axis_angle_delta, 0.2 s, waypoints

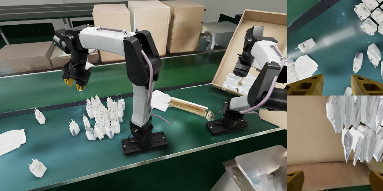R 192 -374 223, 44 -55 -71, -46 54 -70, 74. L 225 467 223, 18 36 -92, -43 -81 -40, 30. Camera -361 305 613, 74 -19 -65, -24 -97 0

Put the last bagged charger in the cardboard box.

right position: -0.9 0.2 2.9; rotation: -0.44 -0.90 0.03 2.1; gripper: 7.5
left position: 0.0 0.0 0.0; rotation: 0.55 -0.60 -0.58 0.1
